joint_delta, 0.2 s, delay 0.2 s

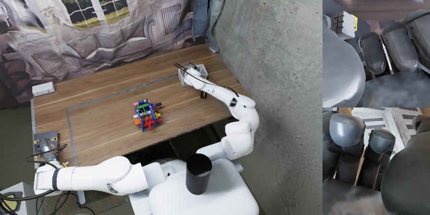R joints -11 -50 -57 -85 -74 -8 55, 668 -397 113, -1 -71 -71, -99 9 -8, 31, tips -50 -145 232, -47 -185 231, -8 -128 156, 13 -124 144, 20 -139 139. L joints -19 70 150 -77 34 57 31, 512 668 61, 39 82 -42, 90 -25 35, 46, tips -58 145 227, -57 201 227, -16 144 139, 0 148 130, 17 150 127. Camera -195 170 1238, 52 -19 -83, -34 -94 0

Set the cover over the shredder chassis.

R500500500500500500500502i500500500m500500500 L535479469549470475524499i500500500r500500500l500500500
